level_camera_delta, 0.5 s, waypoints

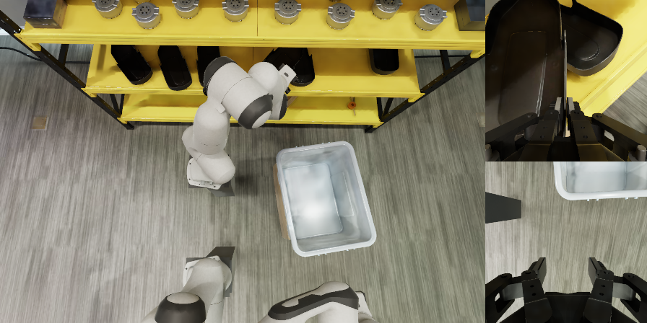R 325 958 -292, -1 100 0, 99 1 11, 50. L 193 1110 673, 24 79 56, 73 23 -64, 6. Camera 1648, 0 97 23, 100 0 0

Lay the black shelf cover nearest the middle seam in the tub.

R500500500500500500501 L593501333499568523496
